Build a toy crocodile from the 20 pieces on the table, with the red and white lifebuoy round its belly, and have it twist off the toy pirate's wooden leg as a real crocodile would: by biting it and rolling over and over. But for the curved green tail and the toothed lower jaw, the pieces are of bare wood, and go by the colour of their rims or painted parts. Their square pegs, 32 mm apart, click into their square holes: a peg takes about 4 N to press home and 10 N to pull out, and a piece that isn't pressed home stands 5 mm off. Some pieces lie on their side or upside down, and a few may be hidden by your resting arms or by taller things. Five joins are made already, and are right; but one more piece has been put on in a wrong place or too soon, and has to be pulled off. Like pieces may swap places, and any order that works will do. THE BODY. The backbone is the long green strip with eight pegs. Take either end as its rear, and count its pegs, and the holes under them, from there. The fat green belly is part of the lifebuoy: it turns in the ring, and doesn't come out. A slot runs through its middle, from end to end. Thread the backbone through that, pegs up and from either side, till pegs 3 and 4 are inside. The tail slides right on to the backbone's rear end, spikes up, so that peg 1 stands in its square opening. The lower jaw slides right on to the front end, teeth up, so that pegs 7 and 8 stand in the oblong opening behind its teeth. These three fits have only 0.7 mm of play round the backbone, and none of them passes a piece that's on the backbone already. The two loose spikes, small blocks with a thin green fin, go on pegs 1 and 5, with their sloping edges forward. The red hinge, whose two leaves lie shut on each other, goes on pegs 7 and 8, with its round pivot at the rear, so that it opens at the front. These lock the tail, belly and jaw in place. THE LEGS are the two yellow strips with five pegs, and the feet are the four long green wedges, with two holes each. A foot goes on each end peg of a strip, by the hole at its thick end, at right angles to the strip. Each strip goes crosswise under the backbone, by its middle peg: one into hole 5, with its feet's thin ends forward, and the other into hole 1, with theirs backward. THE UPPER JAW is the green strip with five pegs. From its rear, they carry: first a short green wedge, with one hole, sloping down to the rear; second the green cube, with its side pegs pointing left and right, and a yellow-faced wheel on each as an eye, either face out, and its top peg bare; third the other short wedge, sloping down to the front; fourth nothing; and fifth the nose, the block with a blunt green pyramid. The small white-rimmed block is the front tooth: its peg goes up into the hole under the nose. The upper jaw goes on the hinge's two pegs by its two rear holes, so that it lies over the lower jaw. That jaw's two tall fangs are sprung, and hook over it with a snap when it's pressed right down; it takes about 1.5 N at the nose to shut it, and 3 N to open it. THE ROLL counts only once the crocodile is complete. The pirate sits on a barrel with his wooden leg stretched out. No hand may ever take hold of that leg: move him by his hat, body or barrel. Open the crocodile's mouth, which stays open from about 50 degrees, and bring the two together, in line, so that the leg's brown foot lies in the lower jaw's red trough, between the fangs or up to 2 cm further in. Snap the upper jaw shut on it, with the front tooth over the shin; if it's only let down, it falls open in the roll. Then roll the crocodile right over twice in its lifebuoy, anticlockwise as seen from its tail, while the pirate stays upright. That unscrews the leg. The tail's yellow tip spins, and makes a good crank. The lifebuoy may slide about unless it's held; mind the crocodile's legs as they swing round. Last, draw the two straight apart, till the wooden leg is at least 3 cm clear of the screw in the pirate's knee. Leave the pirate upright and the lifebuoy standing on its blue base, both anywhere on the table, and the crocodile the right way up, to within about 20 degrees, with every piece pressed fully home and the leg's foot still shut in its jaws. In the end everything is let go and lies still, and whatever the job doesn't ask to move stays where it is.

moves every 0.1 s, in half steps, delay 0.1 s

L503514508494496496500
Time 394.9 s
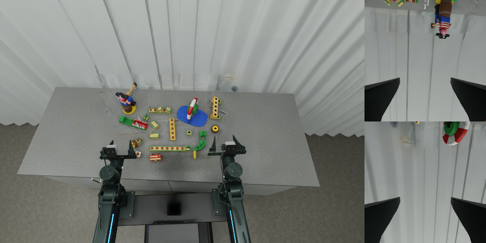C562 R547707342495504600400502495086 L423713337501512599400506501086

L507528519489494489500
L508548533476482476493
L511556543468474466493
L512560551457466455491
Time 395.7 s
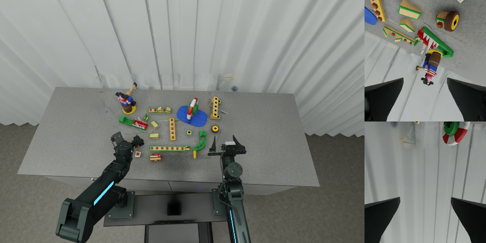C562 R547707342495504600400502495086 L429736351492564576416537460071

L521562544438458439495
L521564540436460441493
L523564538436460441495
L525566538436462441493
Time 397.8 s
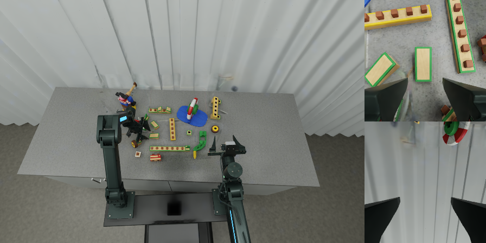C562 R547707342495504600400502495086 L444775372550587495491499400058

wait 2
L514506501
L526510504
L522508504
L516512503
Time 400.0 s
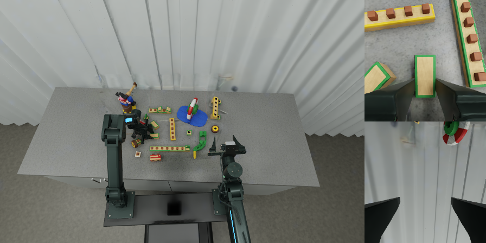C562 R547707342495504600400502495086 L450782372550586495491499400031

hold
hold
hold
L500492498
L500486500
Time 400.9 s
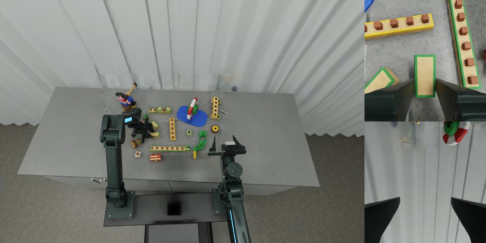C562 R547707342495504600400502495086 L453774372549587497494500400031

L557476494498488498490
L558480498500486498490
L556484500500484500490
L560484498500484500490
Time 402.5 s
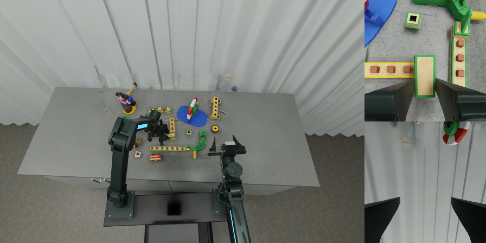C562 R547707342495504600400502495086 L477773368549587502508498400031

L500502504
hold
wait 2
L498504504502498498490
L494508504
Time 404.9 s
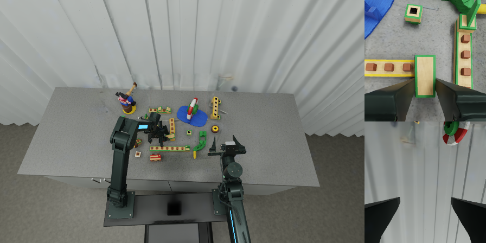C562 R547707342495504600400502495086 L477777368550586504509499400031

L485524491497498512490
L481526489495498514490
L481528485495498514490
L479530484495498516490
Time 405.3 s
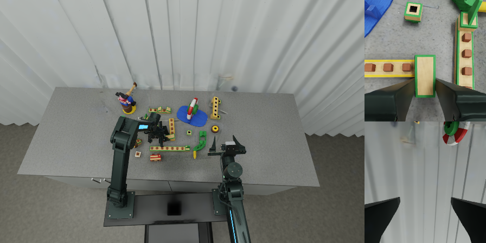C562 R547707342495504600400502495086 L476778368550587504509500400031

L479528484495498516490
L479528484495498516490
L477528486495498516490
L477528486495498516490
L477528486495498516490
L479528484495498516490
L479528484495498516490
L477528486495498516490
L490512495498498506490
L504496504502500496490
L506496502500500498519
L504500500500500498519
L502500498500500500514
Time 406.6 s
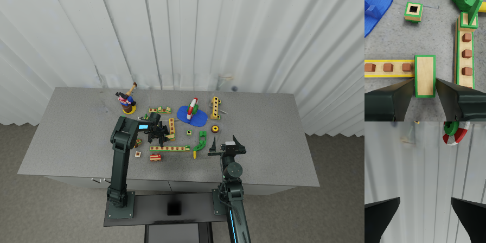C562 R547707342495504600400502495086 L477778368550587504509500400047

hold
hold
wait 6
L494486500
L486476499
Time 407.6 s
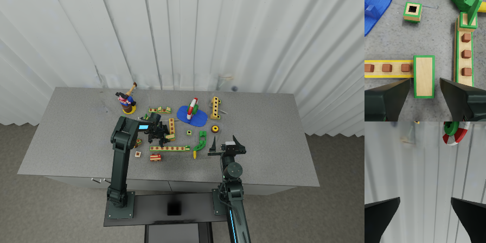C562 R547707342495504600400502495086 L477778368550587504509500400048

L472454502510514503505
L458442501518528505505
L451448508537560513511
L451462516551586520508
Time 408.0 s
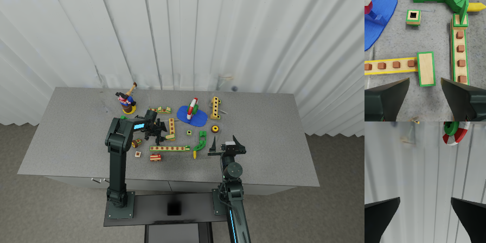C562 R547707342495504600400502495086 L471768369549587507493511401056

L454480525556602524511
L456486531558606526507
L457492533556608526509
L459496533554608528506
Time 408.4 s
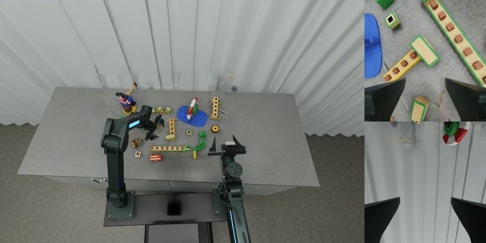C562 R547707342495504600400502495086 L463765374541591509436536432068

L461500535550610530509
L463502535548612532507
L463504535546614531510
L461504537542614531507
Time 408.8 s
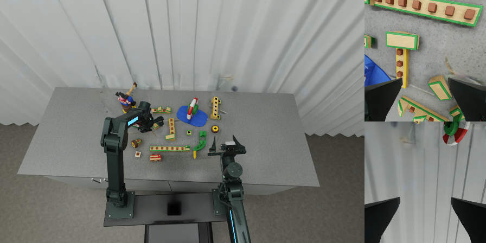C562 R547707342495504600400502495086 L456765380532594512405532499080

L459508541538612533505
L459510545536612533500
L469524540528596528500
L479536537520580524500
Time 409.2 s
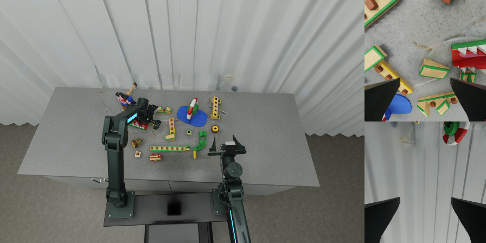C562 R547707342495504600400502495086 L448767388522596515422508562085

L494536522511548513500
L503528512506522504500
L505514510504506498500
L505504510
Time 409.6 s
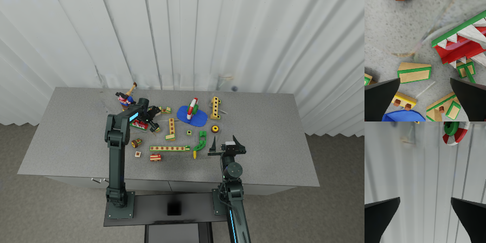C562 R547707342495504600400502495086 L447773389519597514435501576085

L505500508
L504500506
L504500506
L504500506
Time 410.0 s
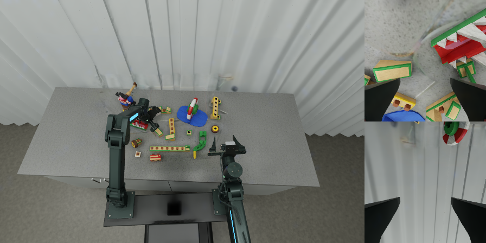C562 R547707342495504600400502495086 L447773390519597515436501577085

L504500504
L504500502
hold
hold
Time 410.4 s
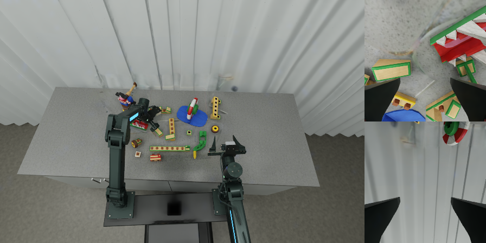C562 R547707342495504600400502495086 L447773391520597516436501577085

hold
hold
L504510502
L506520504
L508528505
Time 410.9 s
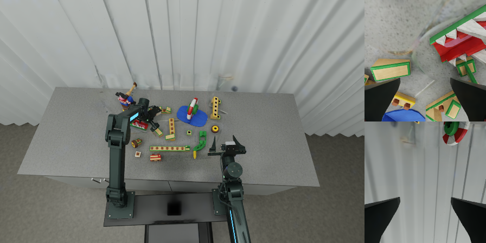C562 R547707342495504600400502495086 L447775391520597516436501577085

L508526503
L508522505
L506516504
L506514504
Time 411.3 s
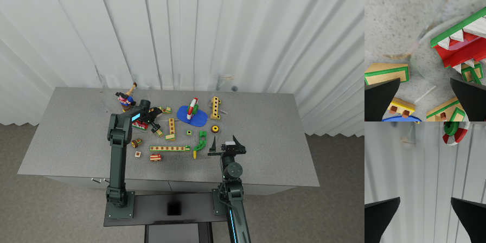C562 R547707342495504600400502495086 L448779392521597516437501577085

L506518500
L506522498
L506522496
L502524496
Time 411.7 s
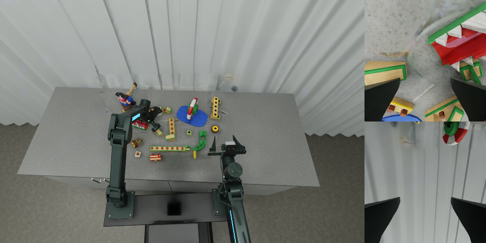C562 R547707342495504600400502495086 L449779393522596516437501577085

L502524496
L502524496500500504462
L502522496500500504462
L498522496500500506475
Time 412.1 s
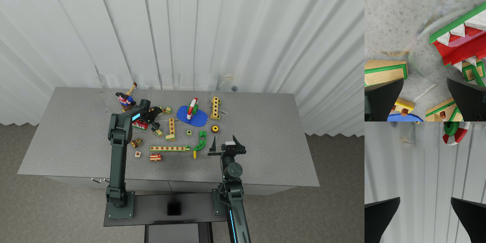C562 R547707342495504600400502495086 L450781393523596517437502577053

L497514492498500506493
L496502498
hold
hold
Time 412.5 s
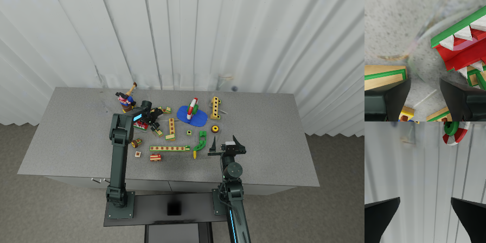C562 R547707342495504600400502495086 L449782393521597516437501577047

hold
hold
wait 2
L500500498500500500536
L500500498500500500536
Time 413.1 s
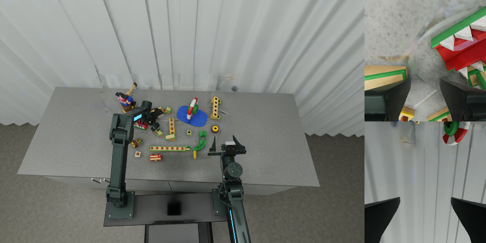C562 R547707342495504600400502495086 L449783392520597516437501578053

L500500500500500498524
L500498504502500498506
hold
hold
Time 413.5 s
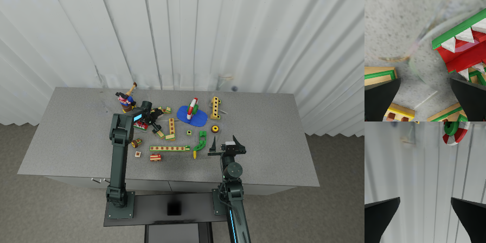C562 R547707342495504600400502495086 L449783392520597515437501578083

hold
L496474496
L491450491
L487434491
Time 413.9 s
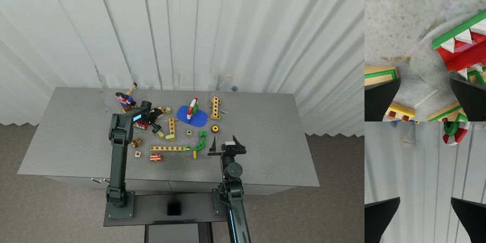C562 R547707342495504600400502495086 L449779392521596516436501577083

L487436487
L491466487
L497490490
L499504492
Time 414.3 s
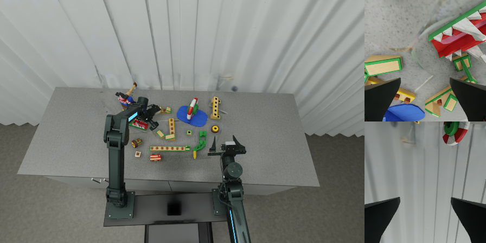C562 R547707342495504600400502495086 L447770391521596517436500577083

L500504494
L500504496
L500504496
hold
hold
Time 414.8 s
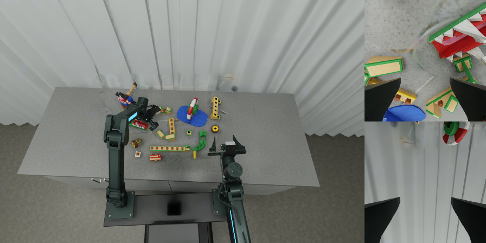C562 R547707342495504600400502495086 L447770391521596517437500577083

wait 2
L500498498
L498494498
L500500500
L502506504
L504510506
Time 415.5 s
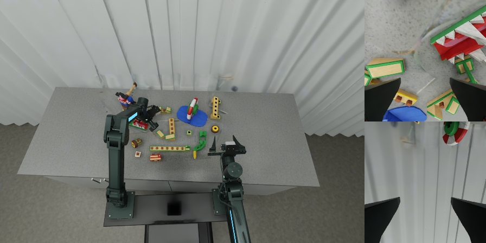C562 R547707342495504600400502495086 L447771390521597515437501577083

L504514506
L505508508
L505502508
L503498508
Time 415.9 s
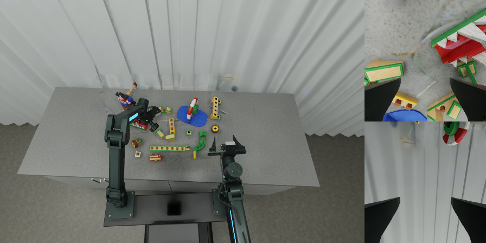C562 R547707342495504600400502495086 L447773390521597515437502578083

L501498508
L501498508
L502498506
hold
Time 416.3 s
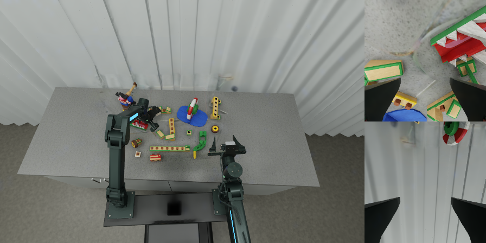C562 R547707342495504600400502495086 L447773390521596516437501578083

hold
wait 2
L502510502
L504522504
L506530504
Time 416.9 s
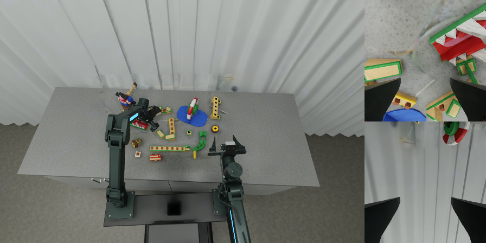C562 R547707342495504600400502495086 L448775391521596516437501578083

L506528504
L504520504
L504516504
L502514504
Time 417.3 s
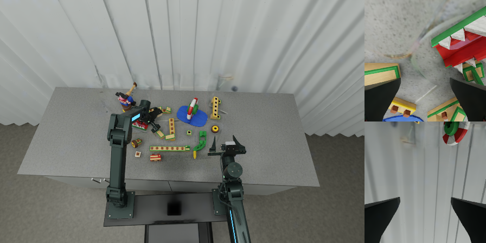C562 R547707342495504600400502495086 L449779392521596516437501578083

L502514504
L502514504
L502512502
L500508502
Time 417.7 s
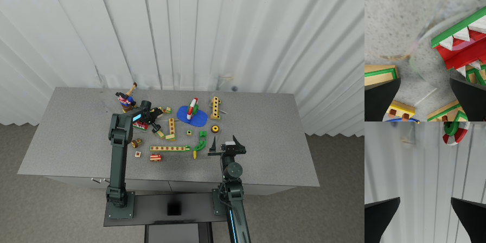C562 R547707342495504600400502495086 L449782392521596516437501578083

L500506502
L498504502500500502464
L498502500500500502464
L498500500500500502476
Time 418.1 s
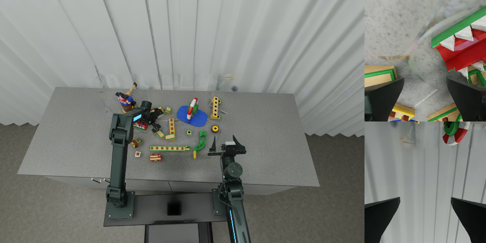C562 R547707342495504600400502495086 L450782392521596516437501578052

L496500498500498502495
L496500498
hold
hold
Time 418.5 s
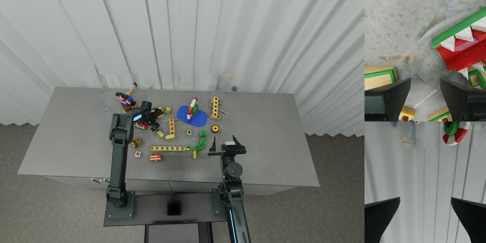C562 R547707342495504600400502495086 L449783392521597516437501578047

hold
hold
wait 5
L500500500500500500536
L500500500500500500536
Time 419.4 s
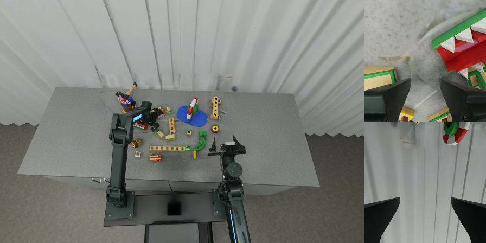C562 R547707342495504600400502495086 L449783392520597516437501577059

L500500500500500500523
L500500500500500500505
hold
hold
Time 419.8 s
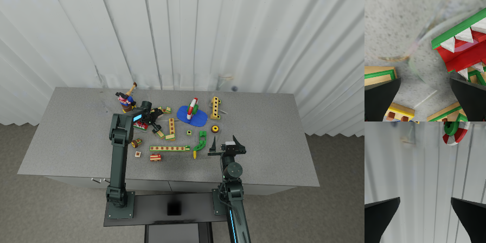C562 R547707342495504600400502495086 L449783392520597516437501577082

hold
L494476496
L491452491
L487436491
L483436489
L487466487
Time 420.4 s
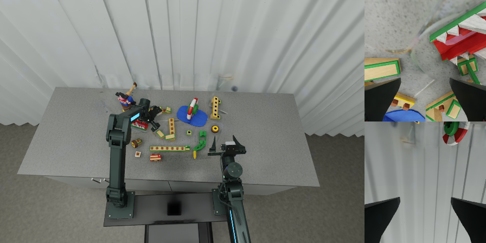C562 R547707342495504600400502495086 L448772391520596518436499577082

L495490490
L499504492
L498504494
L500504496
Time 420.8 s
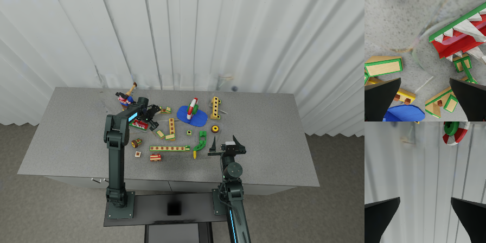C562 R547707342495504600400502495086 L447770391520596517436500577082

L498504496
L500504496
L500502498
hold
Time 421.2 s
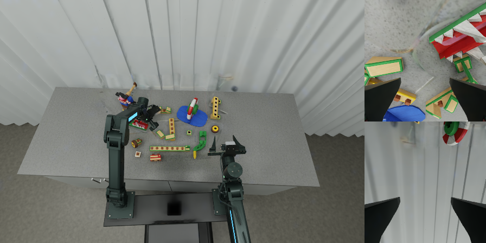C562 R547707342495504600400502495086 L447770390520597516436501577082

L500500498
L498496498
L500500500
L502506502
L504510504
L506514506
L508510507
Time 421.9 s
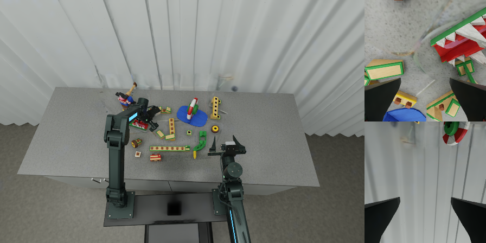C562 R547707342495504600400502495086 L446772390520597515436501577082

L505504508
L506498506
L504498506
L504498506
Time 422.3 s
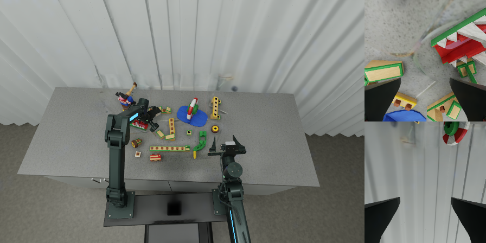C562 R547707342495504600400502495086 L447773390520597515437501577082

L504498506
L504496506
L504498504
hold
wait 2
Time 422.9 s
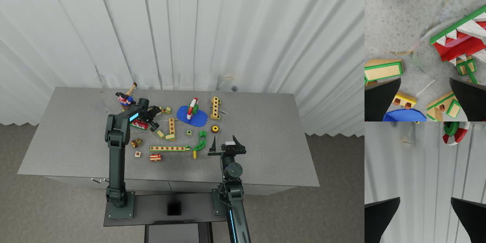C562 R547707342495504600400502495086 L447773391521597516437501577082

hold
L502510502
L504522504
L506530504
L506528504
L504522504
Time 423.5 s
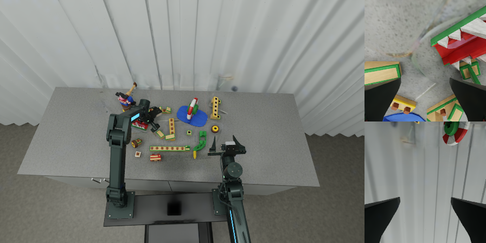C562 R547707342495504600400502495086 L448778391521597516437501577082

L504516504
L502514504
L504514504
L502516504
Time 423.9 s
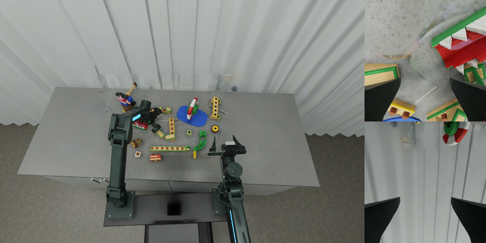C562 R547707342495504600400502495086 L449780392521596516437501577082

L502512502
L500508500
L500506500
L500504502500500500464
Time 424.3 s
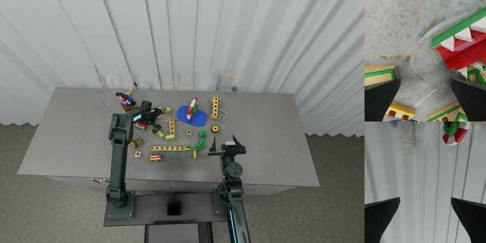C562 R547707342495504600400502495086 L449782392521596516437501577082

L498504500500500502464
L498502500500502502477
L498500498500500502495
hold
